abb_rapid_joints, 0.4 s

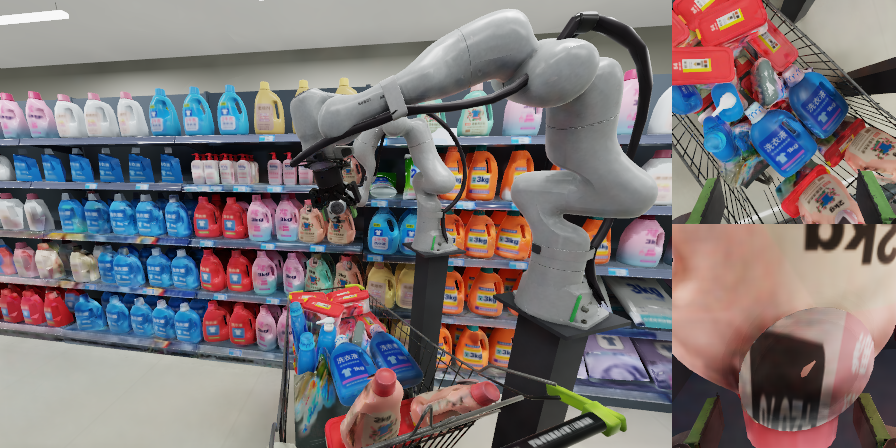R joints -5 24 -22 -134 -92 104 -23, 337 -728 1187, -30 -95 -7, 95 -30 0, 87. L joints 22 30 -49 -92 5 98 98, 544 34 1251, -34 -17 -93, -79 59 18, 88. Camera 734 706 1394, -24 -94 -23, -97 25 0
T_ROB_R: MoveAbsJ [-4.8,23.5,-21.9,-133.9,-91.9,103.9,-22.8], vmax, fine, tool0;
T_ROB_R: g_MoveTo 87.2;
T_ROB_L: MoveAbsJ [21.8,30.4,-49.1,-91.5,5.5,98.4,98.4], vmax, fine, tool0;
T_ROB_L: g_MoveTo 87.6;

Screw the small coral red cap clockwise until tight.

T_ROB_R: MoveAbsJ [-4.9,24.1,-21.8,-133.1,-91.4,103.9,-23.1], vmax, fine, tool0;
T_ROB_R: g_MoveTo 47.6;
T_ROB_L: g_MoveTo 87.3;
